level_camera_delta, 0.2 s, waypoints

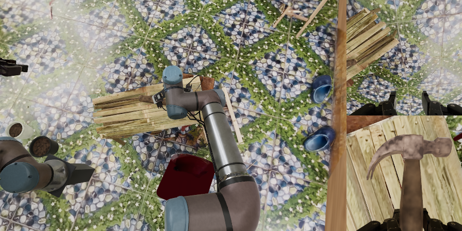R -1 904 323, 0 100 -1, -17 -1 -99, 37. L -519 526 321, 19 87 46, -92 -1 40, 44. Camera 959, 0 96 27, 100 0 0

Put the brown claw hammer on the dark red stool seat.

R500475501500500500463 L500500500500500500501
